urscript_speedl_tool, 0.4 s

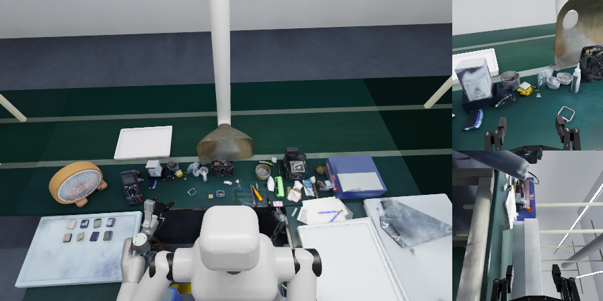R 310 1233 236, 64 0 77, 0 -100 0, 55. L -343 1167 478, 20 27 94, 98 2 -22, 70. Camera 1295, -2 83 55, 100 2 0

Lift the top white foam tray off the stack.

speedl(in_tool([-0.057, 0.003, 0.026, 0.00, 0.01, 0.00]), a=5) # right
rq_move(53) # right
speedl(in_tool([0.000, 0.000, 0.000, 0.00, 0.00, 0.00]), a=5) # left
rq_move(0) # left
